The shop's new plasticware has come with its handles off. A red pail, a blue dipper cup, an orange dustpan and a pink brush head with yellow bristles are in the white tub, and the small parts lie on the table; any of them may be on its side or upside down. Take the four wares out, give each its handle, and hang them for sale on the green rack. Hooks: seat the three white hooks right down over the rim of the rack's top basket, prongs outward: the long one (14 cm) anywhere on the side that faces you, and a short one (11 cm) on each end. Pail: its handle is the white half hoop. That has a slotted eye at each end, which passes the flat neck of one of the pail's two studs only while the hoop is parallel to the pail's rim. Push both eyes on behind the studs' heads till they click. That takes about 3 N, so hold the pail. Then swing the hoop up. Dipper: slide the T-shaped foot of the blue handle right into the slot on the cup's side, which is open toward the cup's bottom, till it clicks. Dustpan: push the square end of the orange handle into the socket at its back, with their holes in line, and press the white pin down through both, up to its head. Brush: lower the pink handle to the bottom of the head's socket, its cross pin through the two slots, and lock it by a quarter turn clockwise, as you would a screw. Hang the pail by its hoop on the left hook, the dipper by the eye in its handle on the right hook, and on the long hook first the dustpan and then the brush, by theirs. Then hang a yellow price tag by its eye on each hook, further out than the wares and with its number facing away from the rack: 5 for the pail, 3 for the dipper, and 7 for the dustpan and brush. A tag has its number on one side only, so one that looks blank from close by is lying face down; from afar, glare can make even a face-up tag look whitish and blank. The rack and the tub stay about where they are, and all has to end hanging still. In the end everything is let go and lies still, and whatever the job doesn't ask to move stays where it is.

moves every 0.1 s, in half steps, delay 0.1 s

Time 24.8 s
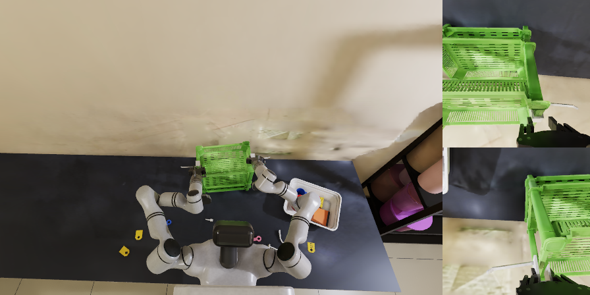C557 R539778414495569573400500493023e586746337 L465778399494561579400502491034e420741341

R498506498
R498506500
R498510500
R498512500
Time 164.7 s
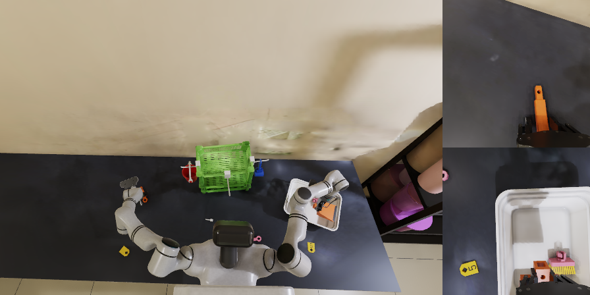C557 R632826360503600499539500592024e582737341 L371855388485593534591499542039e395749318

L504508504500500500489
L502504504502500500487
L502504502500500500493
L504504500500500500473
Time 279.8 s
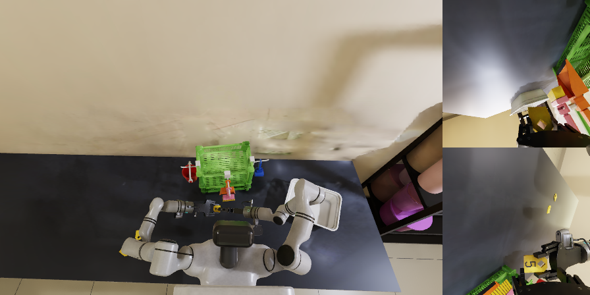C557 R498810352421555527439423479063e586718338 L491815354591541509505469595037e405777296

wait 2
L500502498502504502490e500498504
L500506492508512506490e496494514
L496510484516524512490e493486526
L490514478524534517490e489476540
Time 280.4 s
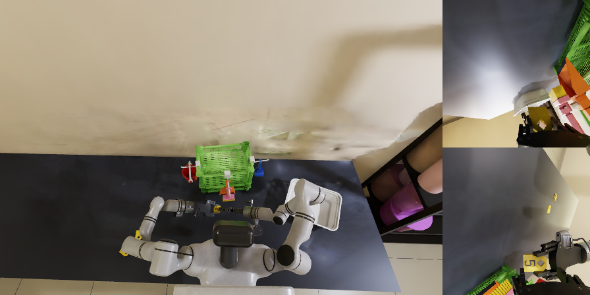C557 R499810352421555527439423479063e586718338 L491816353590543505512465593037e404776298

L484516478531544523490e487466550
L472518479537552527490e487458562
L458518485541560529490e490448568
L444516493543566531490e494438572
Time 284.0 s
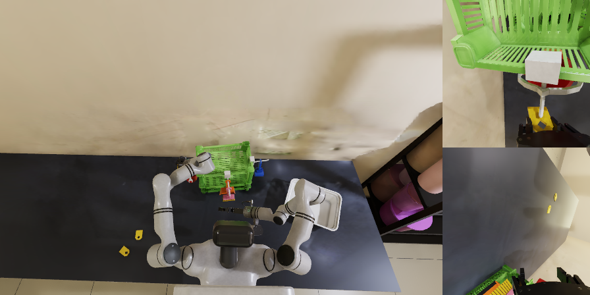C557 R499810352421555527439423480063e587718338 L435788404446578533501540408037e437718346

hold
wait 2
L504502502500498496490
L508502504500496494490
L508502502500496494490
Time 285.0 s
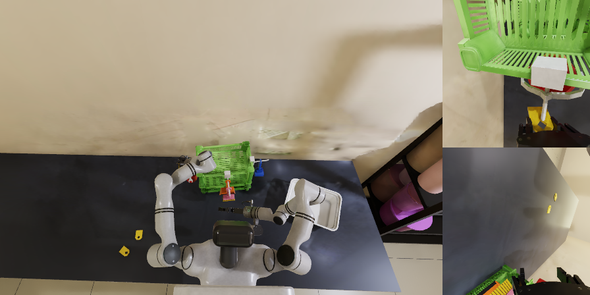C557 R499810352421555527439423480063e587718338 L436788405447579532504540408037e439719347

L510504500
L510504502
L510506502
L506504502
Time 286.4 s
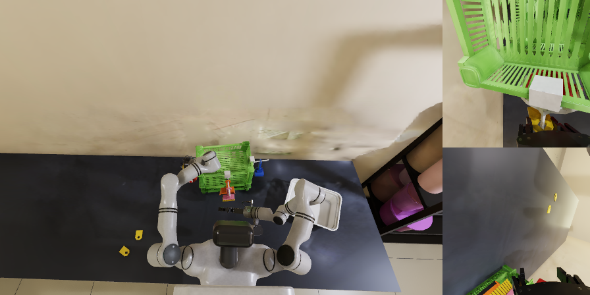C557 R499810352421555527439423480063e587718338 L442790406447579531504539408037e444720347

L508504500
L502506500
L500506500
L500506498
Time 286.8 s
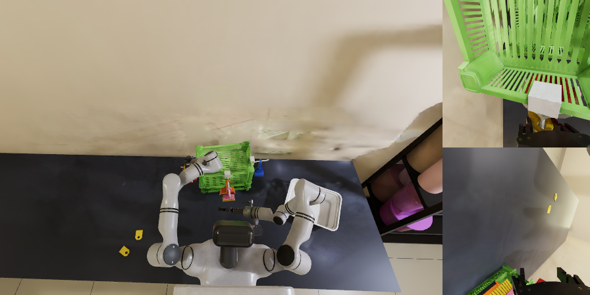C557 R499810352421555527439423480063e587718338 L443791406447579531504539408037e446721347

L498504498500500500514
L498504498500500500513
L498502500500500500511
hold
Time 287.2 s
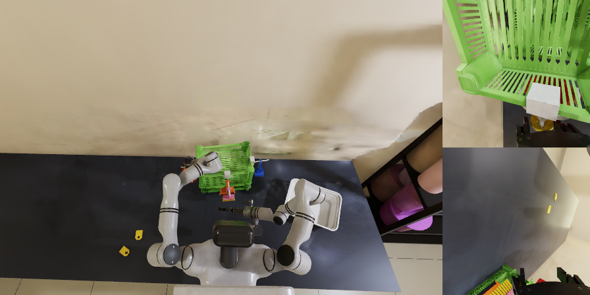C557 R499810352421555527439423480063e587718338 L444791406448579532504539408047e446721347

hold
hold
hold
L512478490
L528456481
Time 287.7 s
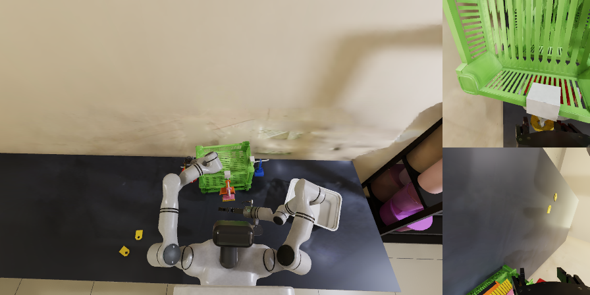C557 R499810352421555527439423480063e587718338 L444791405447579531504539408048e446721347

L536452483
L530460487
L516478492
L506492498
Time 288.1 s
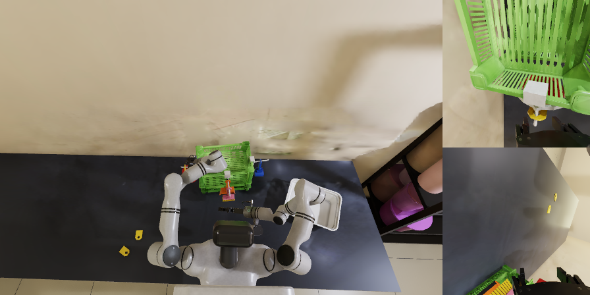C557 R499810352421555527439423480063e587718338 L449783402447579532504539408048e449717347

hold
hold
L500500496500496498500e498498500
L496506486502492492500e482494500
L491510472504484486500e462490499
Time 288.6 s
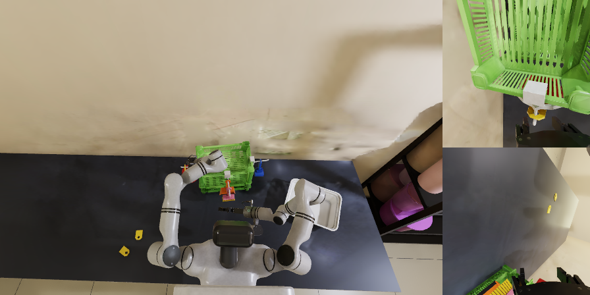C557 R499810352421555527439423480063e587718338 L449783402448579531505539408048e449716346

L481514458504478482500e446488497
L475514449504474480500e438486493
L469514443502474482500e436484489
L469512445502474484500e442486487
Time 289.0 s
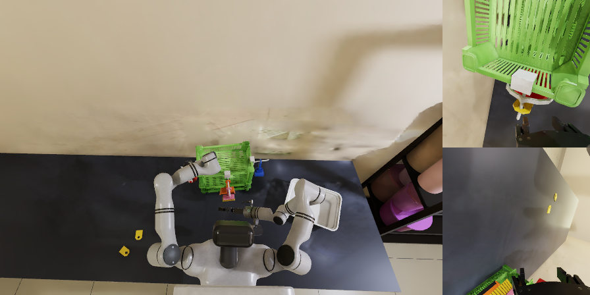C557 R499810352421555527439423480063e587718338 L446786393454585526526541412048e439714345

L475510453502480488500e454488487
L483506468500488494500e472492491
L492502486e488498496
L498500496
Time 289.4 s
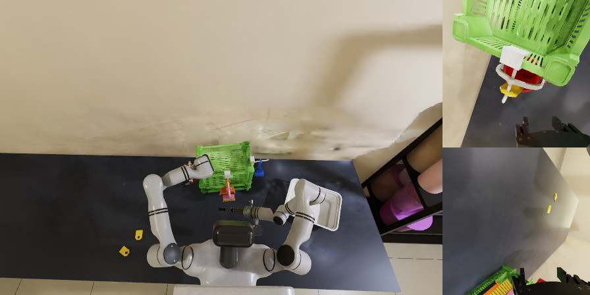C557 R499810352421555527439423480063e587718338 L442788385457588521539539416048e431712344

hold
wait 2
L498506498500496498500e496502500
L490520494502488492500e484508498
L480538488502476486500e468514495
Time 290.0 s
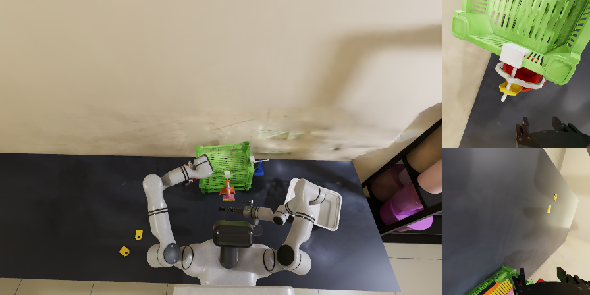C557 R499810352421555527439423480063e587718338 L441788384458588520541539418048e429712343

L468556483500462480500e456522491
L459572475499450476500e444528485
L447582467499438474500e433532478
L441590457501430472500e423534468
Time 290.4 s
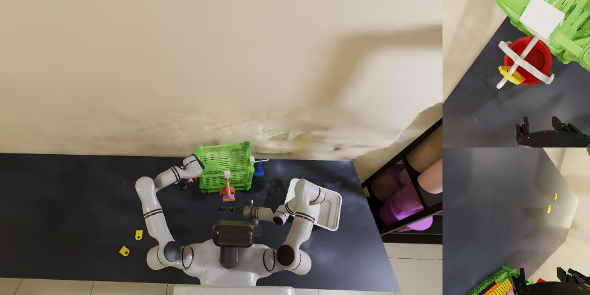C557 R499810352421555527439423480063e587718338 L436798381466593512565533431048e422716342

L435592451501420472500e419534458
L429592442501412474500e419532448
L423590438503404476500e421530438
L416586430502402480500e422526428
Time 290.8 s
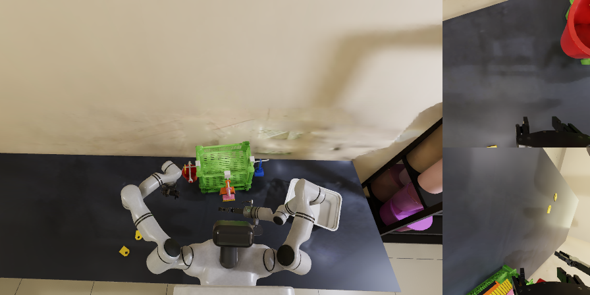C557 R499810352421555527439423480063e587718338 L423819371485599498598515488048e405723332

L412578426502398484500e430520424
L408570422504396488500e438512417
L402562418504400492500e446504415
L402552414502404496500e456498417
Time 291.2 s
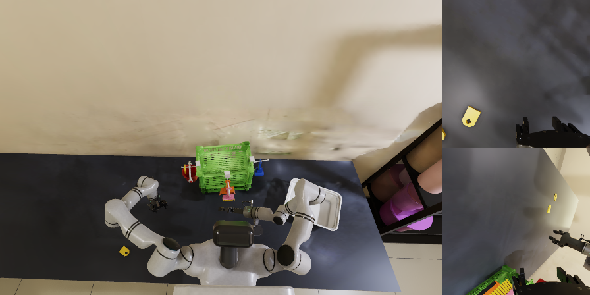C557 R499810352421555527439423480063e587718338 L406834357499600496581503558048e391727317

L404542414502408500500e466494423
L408532416502416502500e474490427
L414524418502424504500e481486434
L424516428502434506500e487484444
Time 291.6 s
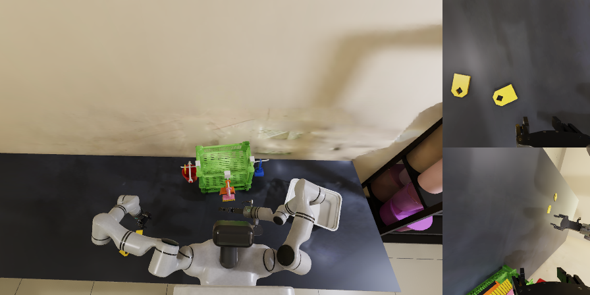C557 R499810352421555527439423480063e587718338 L387842340502600498530501596048e385726302

L437510437502448506500e493486456
L455506453502464504500e495488468
L471502471502480502500e498492482
L488500488500492502500e500496492
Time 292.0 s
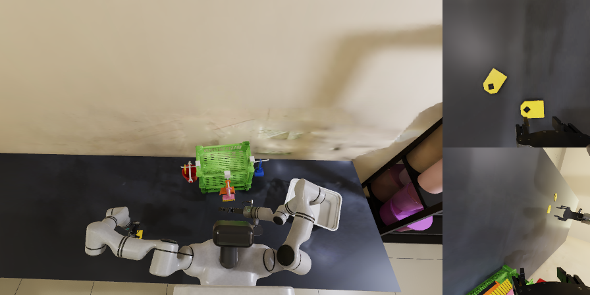C557 R499810352421555527439423480063e587718338 L376844330499600500497500600048e383724294

L496500496
hold
hold
hold
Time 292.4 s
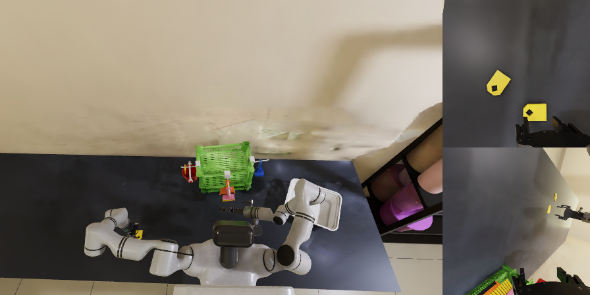C557 R499810352421555527439423480063e587718338 L375844329498600500494500600048e383723293

hold
L502512500500500498516
L502524500500500498516
L502530500500500500510
L502528500
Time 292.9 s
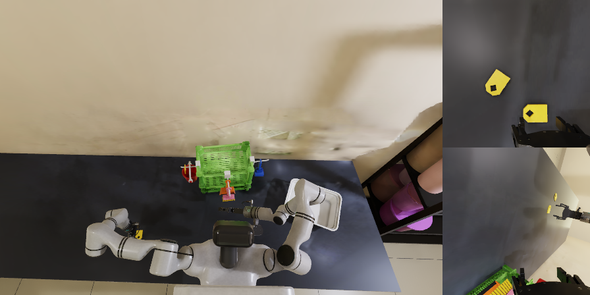C557 R499810352421555527439423480063e587718338 L375847329498600500494500600063e383726294

L502526502
L500528502
L500530502
L500530502
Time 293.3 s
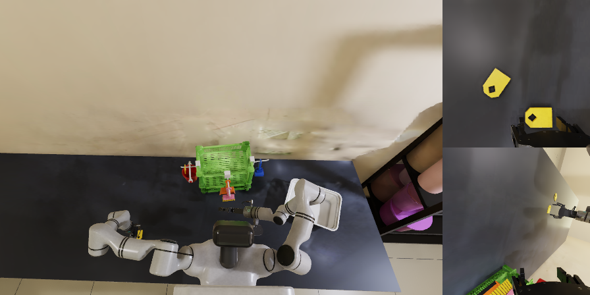C557 R499810352421555527439423480063e587718338 L375853328498600500494500600063e383730294

L502518502
L502512502
L498510504
L498508502
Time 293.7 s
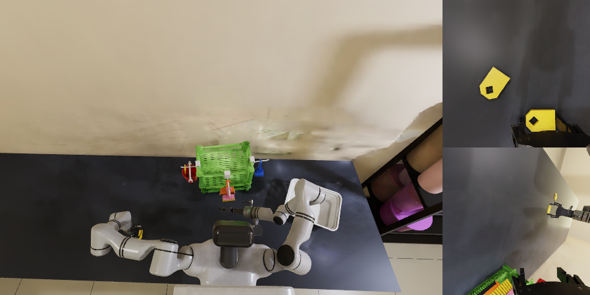C557 R499810352421555527439423480063e587718338 L375856328498600500495500600063e383733295

L500506502
L500502502500500500494
L500500502500500500494
L498500502500500500495
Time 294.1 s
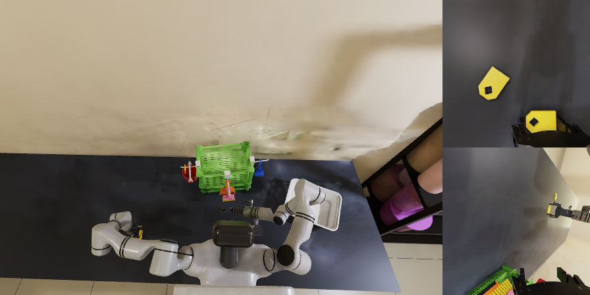C557 R499810352421555527439423480063e587718338 L375857329498600500494500600062e383734295

hold
hold
hold
hold
L500500500500500500460
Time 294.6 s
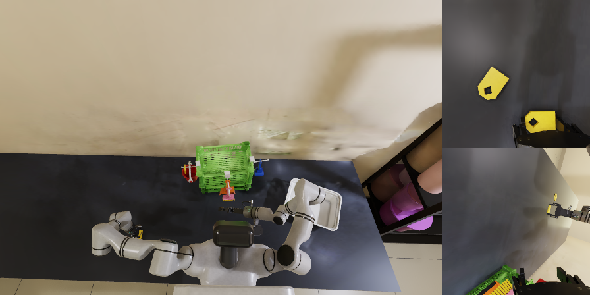C557 R499810352421555527439423480063e587718338 L375857329498600500494500600058e383734295

L500500500500500500460
L500500496500500500460
L500500496500500500460
L500502496500500500460
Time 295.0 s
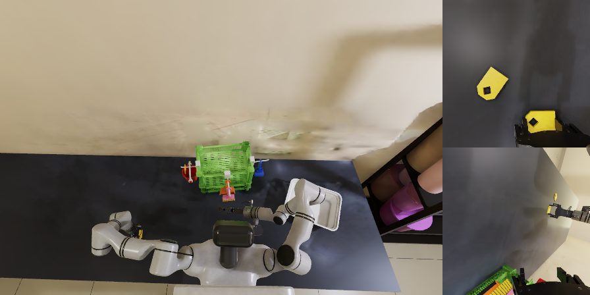C557 R499810352421555527439423480063e587718338 L375857329498600500494500600052e383734295

L500486496
L500470496
L496448500
L494436500
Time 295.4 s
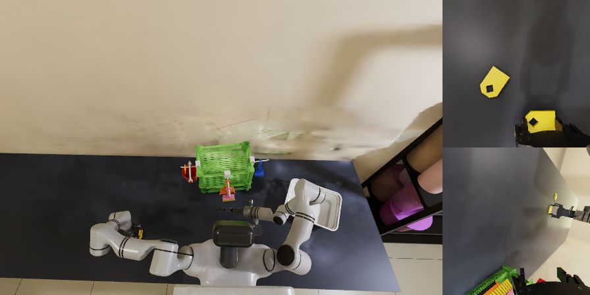C557 R499810352421555527439423480063e587718338 L376853329499600500495500600052e383731295

L492430500
L492430498
L494456500
L494484498
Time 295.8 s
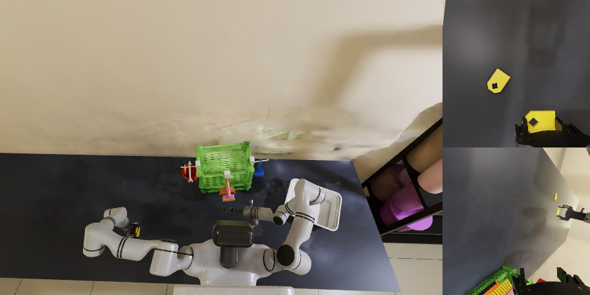C557 R499810352421555527439423480063e587718338 L376842329499600500495500600052e383721293

hold
hold
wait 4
L516506502500496496490e500506500
L564518507502486484490e498518498
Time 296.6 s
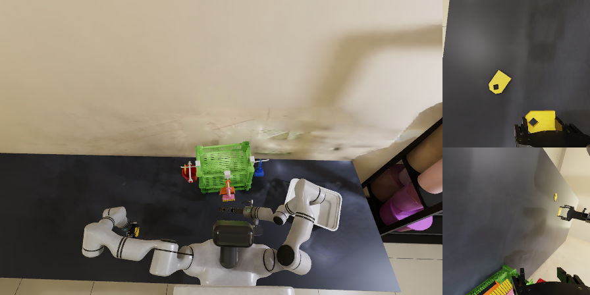C557 R499810352421555527439423480063e587718338 L375840329499600500494500600052e383720292

L628530509501472466490e496536496
L684532512499458450490e494552492
L722518515495450440490e496562488
L746494516490444432490e500570484
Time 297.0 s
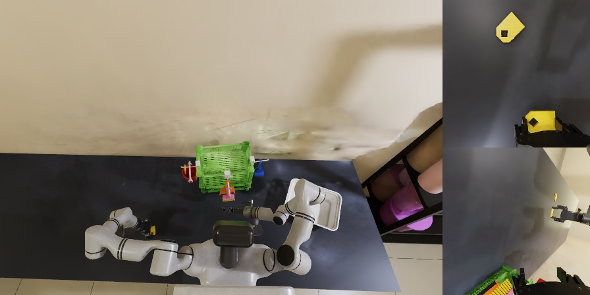C557 R499810352421555527439423480063e587718338 L397844331519598503475502597052e383726292

L751464520484442426490e504574480
L739434525478444424490e507576478
L713410527474448429490e511574478
L679398524472456433490e513566478
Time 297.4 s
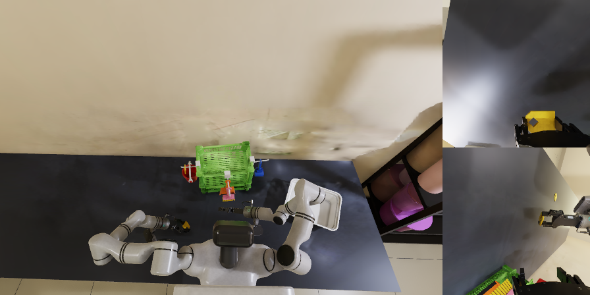C557 R499810352421555527439423480063e587718338 L447837336562578511446533577052e383740288

L637402523475466443490e516556480
L594418520479474456490e514542484
L556446511489486472490e510526490
L522478505496494488490e504512496
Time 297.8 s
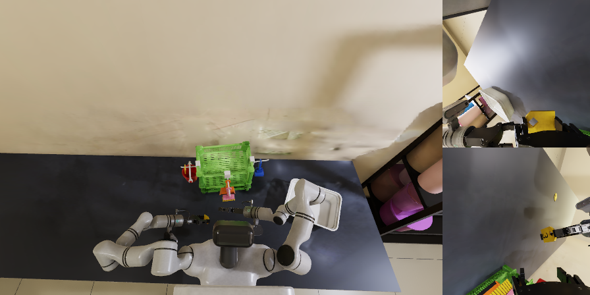C557 R499810352421555527439423480063e587718338 L477817341585549519449568553052e386751284

L504496504
hold
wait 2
R500500498502496498500e498496500
R500500490510486494500e496492500
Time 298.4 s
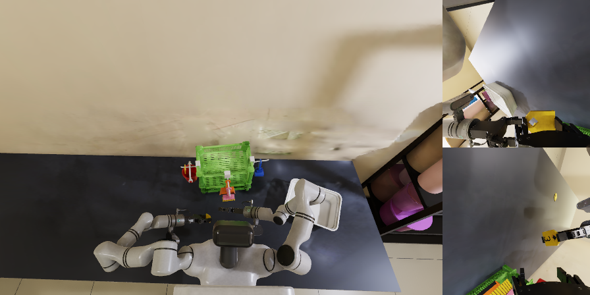C557 R499810352421555527439423479063e586717338 L479815341586546520451571551052e386752283

R500500482522474490500e492488500
R499502470532462487500e486484502
R501504460540450483500e482478502
R505504456548440481500e478472501
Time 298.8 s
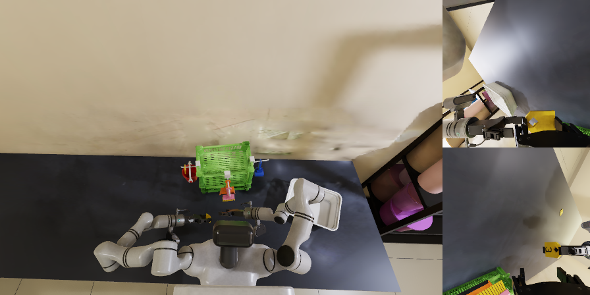C557 R499811346421558519441434453063e584715338 L479815341587546520451571551052e386753283

R515508452554430479500e476468499
R525514449557424477500e474466497
R535518451561418477500e474464497
R547520453562412479500e472462495
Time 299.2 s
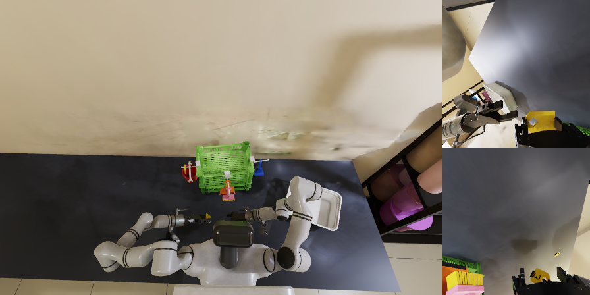C557 R503813336425566503471470409063e580708338 L479815341586546520451571551052e386753283

R559522461564408479500e470462493
R569524470564406479500e470460489
R576522478558406479500e472460487
R582518488554408479500e474462485
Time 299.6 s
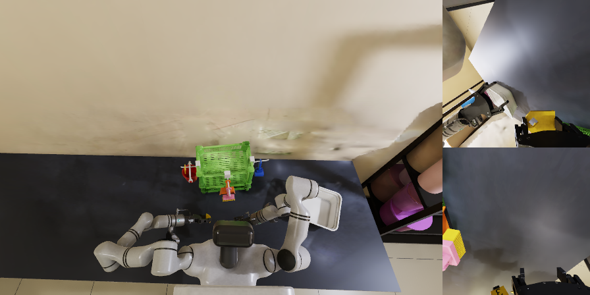C557 R516818328439579489536514408063e574701336 L479815341586546520451571551052e386753283

R584514502552410481500e474464483
R582510510546414481500e476466483
R578506514540420481500e478470483
R570502520534428483500e480474484
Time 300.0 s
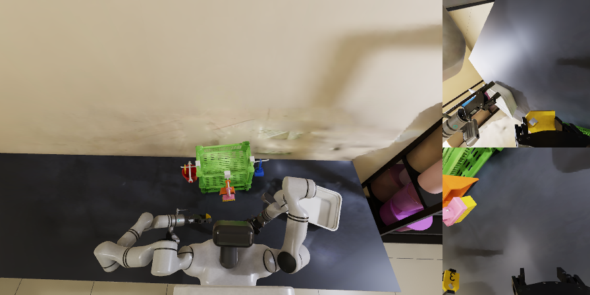C557 R531821327457589485581531450063e569695333 L479815341586546520451571551052e386753283

R560498521526438485500e484478486
R550496521520450488500e488484488
R538496519516462492500e492488490
R522498513510478496500e494492494
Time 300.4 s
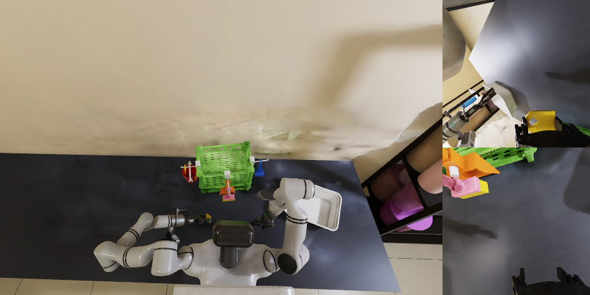C557 R544821331473596488596526498063e566690331 L479815341586546520451571551052e386753283

R508500508504494498500e498498498
R502500504
hold
hold
